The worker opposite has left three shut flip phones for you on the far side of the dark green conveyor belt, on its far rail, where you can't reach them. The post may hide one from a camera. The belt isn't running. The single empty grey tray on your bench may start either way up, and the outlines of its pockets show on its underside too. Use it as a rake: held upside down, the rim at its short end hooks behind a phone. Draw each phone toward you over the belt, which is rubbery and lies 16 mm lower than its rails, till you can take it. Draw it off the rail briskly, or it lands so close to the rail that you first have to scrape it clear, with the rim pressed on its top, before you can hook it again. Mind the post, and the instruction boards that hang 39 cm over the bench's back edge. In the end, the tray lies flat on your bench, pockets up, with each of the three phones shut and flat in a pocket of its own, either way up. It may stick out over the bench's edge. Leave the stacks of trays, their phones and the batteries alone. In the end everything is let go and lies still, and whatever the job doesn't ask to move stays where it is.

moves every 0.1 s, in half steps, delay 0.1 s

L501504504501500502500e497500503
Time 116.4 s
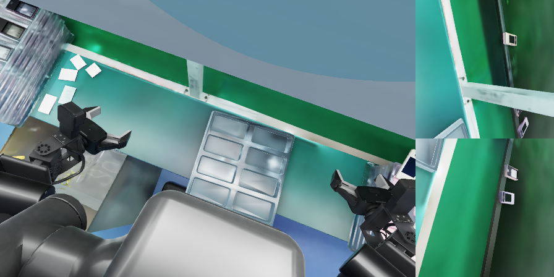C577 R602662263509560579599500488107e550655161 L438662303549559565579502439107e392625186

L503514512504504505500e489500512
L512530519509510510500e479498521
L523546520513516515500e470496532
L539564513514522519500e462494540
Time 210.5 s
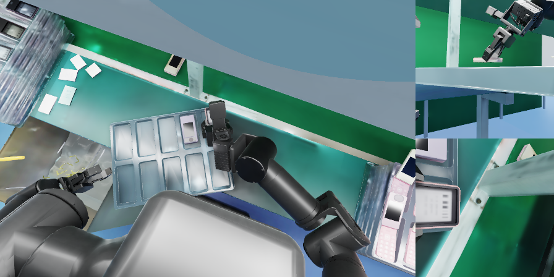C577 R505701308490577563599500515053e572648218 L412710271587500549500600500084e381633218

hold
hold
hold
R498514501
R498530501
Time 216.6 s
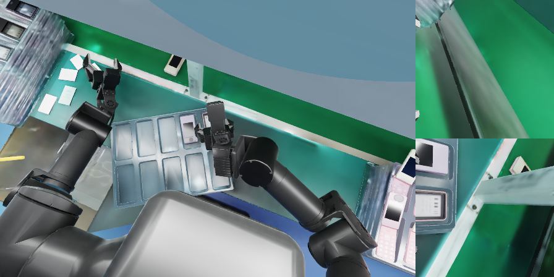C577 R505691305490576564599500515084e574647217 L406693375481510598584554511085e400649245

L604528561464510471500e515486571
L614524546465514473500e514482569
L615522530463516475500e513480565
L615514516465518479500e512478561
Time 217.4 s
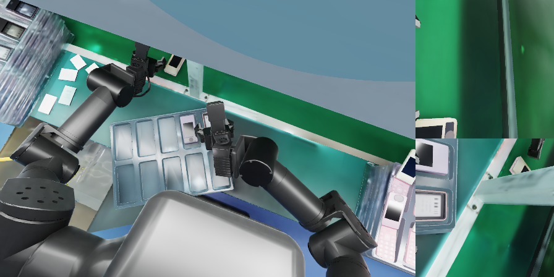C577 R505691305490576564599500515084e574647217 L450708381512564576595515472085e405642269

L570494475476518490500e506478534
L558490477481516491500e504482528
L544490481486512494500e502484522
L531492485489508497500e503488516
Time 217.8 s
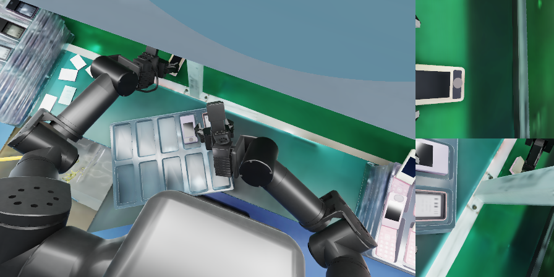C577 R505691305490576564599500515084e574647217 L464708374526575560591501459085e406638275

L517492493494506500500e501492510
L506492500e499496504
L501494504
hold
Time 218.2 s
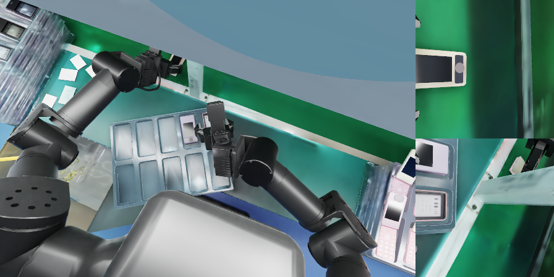C577 R505691305490576564599500515084e574647217 L466707373527577557590500457085e407637277

hold
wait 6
L505520511
L511538524
L518544526
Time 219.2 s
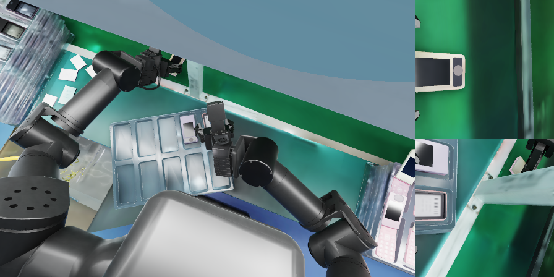C577 R505691305490576564599500515084e574647217 L466710375527577558590501457085e409637278

L518538524501500498500
L513524517
L508510506502500499460
L507500502502500499460
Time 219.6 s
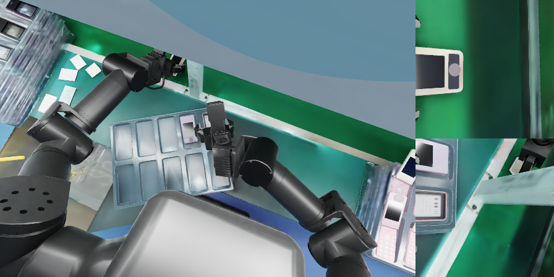C577 R505691305490576564599500515084e574647217 L468717379528577558590500457080e415639280

L504500501499500498460
L504500499499500498460
L504500499500500500460
L504500499500500500460
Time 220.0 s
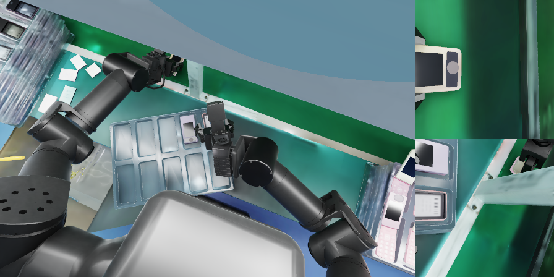C577 R505691305490576564599500515084e574647217 L468716379528577558590500457053e415639280

L504500499500500500460
L500466494
L499432488
L491446498
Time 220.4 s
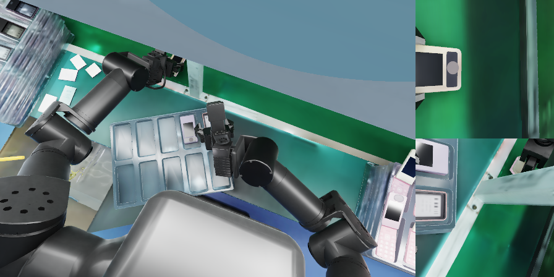C577 R505691305490576564599500515084e574647217 L470710377528577557590500457053e414638280

L492482502
L495502497
hold
hold
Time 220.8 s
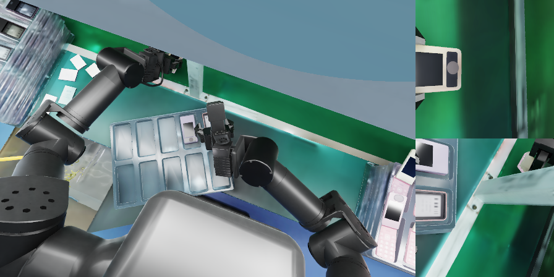C577 R505691305490576564599500515084e574647217 L469708378528577558590500457053e410637279

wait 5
L498500499502498499490e494502493
L493496490508494498490e479506479
L484490474515488495490e457510461
L473488452517482493490e439510443
L466488427516476491490e430504431
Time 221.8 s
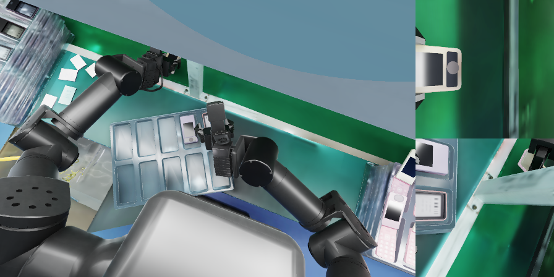C577 R505691305490576564599500515084e574647217 L467705375525571566593501463053e405638274

L460482406512472490490e423494425
L455484384503468491490e422484425
L452484374497466488490e427474430
L455488369491468490490e434468438
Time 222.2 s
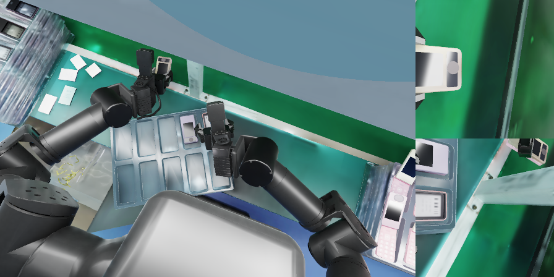C577 R505691305490576564599500515084e574647217 L457699354512564576599494489053e389636260

L458492379487472491490e446466451
L469496401486478494490e460470464
L479500435489486499490e477480480
L492500473496496499490e489492491
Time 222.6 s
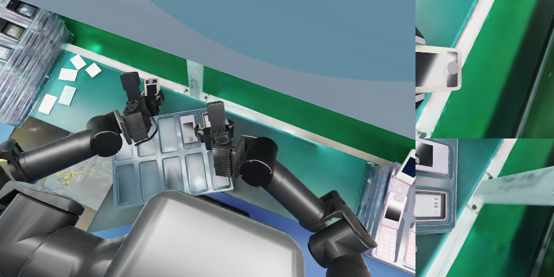C577 R505691305490576564599500515084e574647217 L450697334502570572599490507053e381631252

L498500494
hold
hold
hold
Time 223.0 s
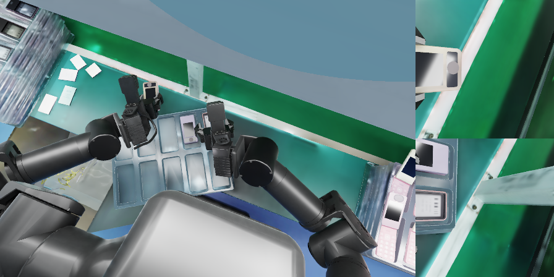C577 R505691305490576564599500515084e574647217 L450697334503570571599490507053e379630251

L492510459497498505490e490492488
L472524364491492513490e472476469
L457530285482488516490e459460454
L465526304476492511490e466462462
L483512401485498505490e484480482
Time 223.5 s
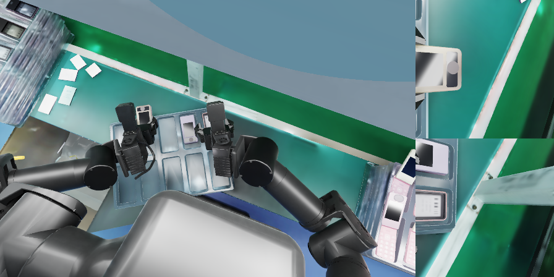C577 R505691305490576564599500515084e574647217 L444700307492574566599498514053e375626246

L497502476
hold
hold
hold
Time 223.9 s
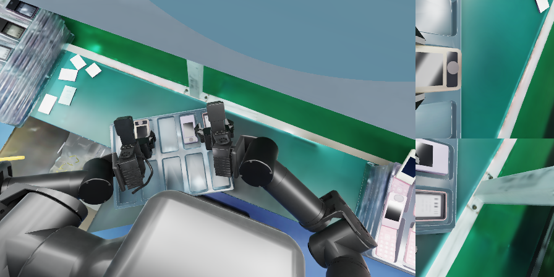C577 R505691305490576564599500515084e574647217 L443701299491577563599500515053e374624243

L499514498
L501530496
L500540494500498500490
L501538496
L499522498500498500516
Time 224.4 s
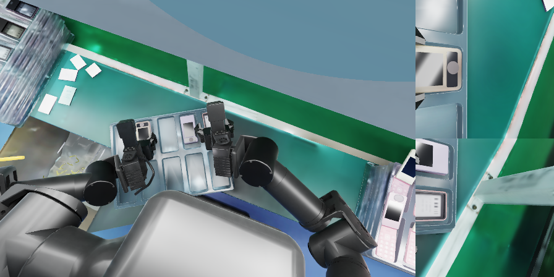C577 R505691305490576564599500515084e574647217 L443707298490577563599500515053e375627241

L500508500500500500516
L501502502502500499514
L501500502500500500505
L500502500
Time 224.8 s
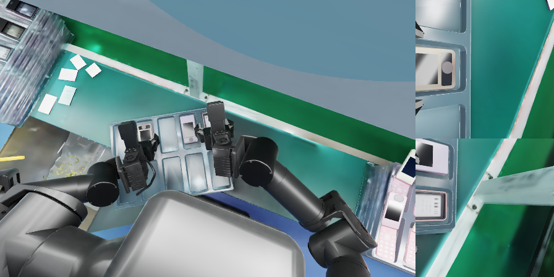C577 R505691305490576564599500515084e574647217 L443708298490576564599500515067e376628240

hold
hold
L500464494500500500518
L501428489500500500518
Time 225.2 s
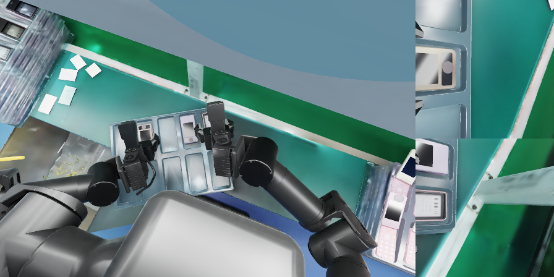C577 R505691305490576564599500515084e574647217 L443707298490577563599500515070e375627241

L502412487501500498512
L502412485
L501450489
L501484496
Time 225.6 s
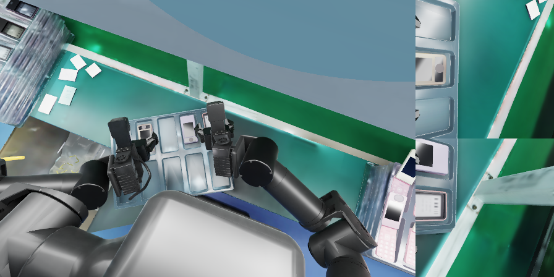C577 R505691305490576564599500515084e574647217 L443691296490576564599499516084e371619245

hold
Le499504490
Le499504490
L501502496
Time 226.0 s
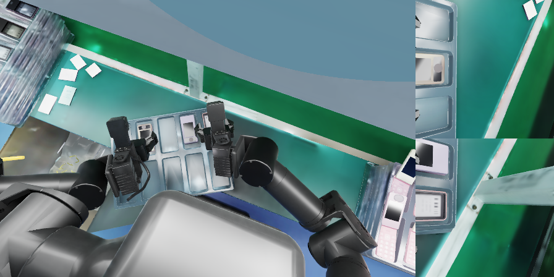C577 R505691305490576564599500515084e574647217 L443690296490576564599499516084e371618245

hold
hold
hold
hold
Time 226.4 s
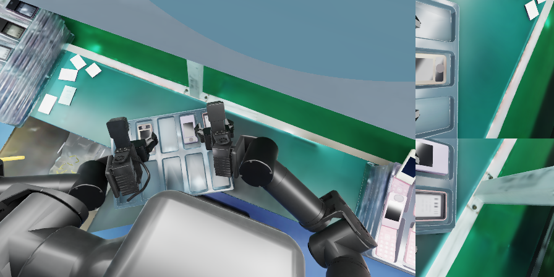C577 R505691305490576564599500515084e574647217 L443690295490576564599499516084e371618245

hold
hold
hold
hold
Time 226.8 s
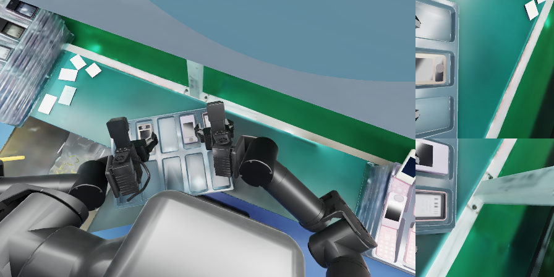C577 R505691305490576564599500515084e574647217 L443690295490576564599499516084e371618245

hold
hold
hold
hold
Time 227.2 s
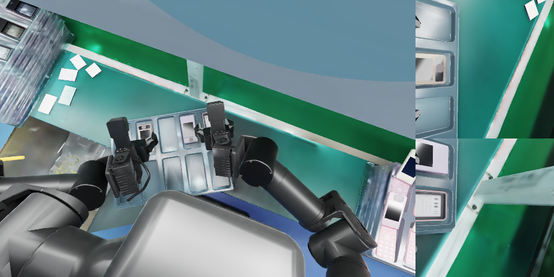C577 R505691305490576564599500515084e574647217 L443690295490576564599499516084e371618245

hold
hold
hold
hold
